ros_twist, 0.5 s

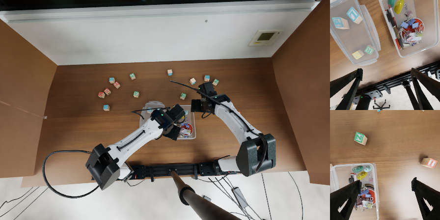R 327 -184 127, 29 0 -96, -11 -99 -3, 95. L 192 23 151, 7 -6 -100, -42 -91 2, 95. Camera 15 41 918, 36 -2 -93, -5 -100 0

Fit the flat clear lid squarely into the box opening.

right_twist: {linear: {x: 0.044, y: 0.116, z: -0.003}, angular: {x: 0.01, y: -0.01, z: -0.01}}
right_gripper: {position: 0.096}
left_twist: {linear: {x: -0.015, y: 0.105, z: -0.002}, angular: {x: 0.05, y: 0.06, z: 0.32}}
left_gripper: {position: 0.096}
